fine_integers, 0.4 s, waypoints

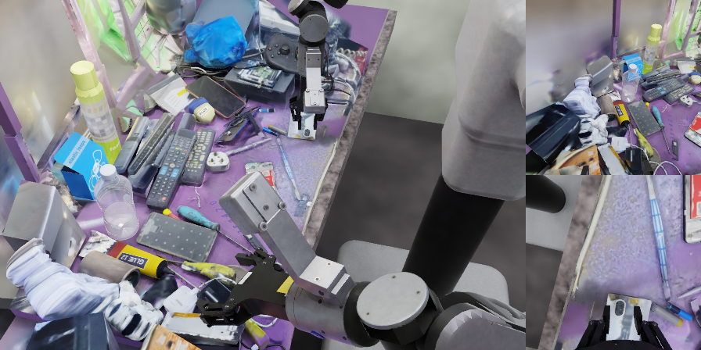R 352 -160 51, -3 9 -100, 98 20 -2, 29. L 357 428 289, 74 -31 -59, -38 -92 1, 70. Camera 233 707 818, 17 -65 -74, -97 -25 -1
35189,-16039,5131,-19275,-23711,-759,2901,35653,42772,28931,26028,-5108,13102,7040

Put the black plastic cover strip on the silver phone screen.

35723,-15555,6203,-19069,-23831,-958,3035,35653,42772,28931,26028,-5108,13102,7040
